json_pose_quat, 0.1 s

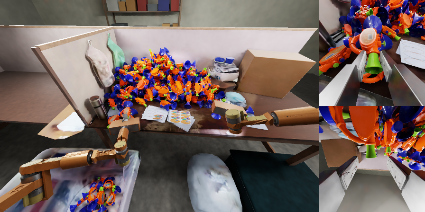R 945 -420 164, 92 -33 -20, 35 93 6, 42. L 886 207 78, 91 17 -38, 19 -98 1, 20. Base. Camera 401 -1 601, 76 0 -66, 0 -100 0
{"right": {"position": [0.945, -0.420, 0.164], "rotation": [0.625, 0.158, 0.759, -0.090], "gripper": 0.042}, "left": {"position": [0.886, 0.207, 0.078], "rotation": [0.051, -0.827, -0.081, -0.554], "gripper": 0.020}, "base": [0.000, 0.000, 0.000]}

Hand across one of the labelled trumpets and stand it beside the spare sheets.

{"right": {"position": [0.937, -0.412, 0.180], "rotation": [0.599, 0.159, 0.784, -0.044], "gripper": 0.041}, "left": {"position": [0.885, 0.210, 0.092], "rotation": [0.056, -0.827, -0.084, -0.553], "gripper": 0.000}}
